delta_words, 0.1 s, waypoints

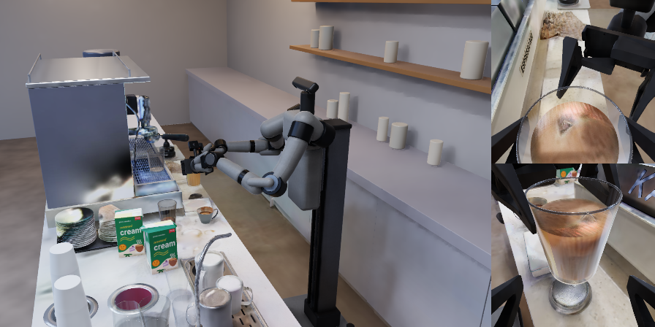R -231 766 1971, -14 26 -96, -99 2 15, 89. L -240 721 1917, -29 45 85, 94 -1 33, 76. Base. Camera 873, 0 34 94, 100 0 0

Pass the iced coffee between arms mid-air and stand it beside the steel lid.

R left 1 down 4 near 18 tipleft 1 L near 1 tipaway 0 close 5 B500500499
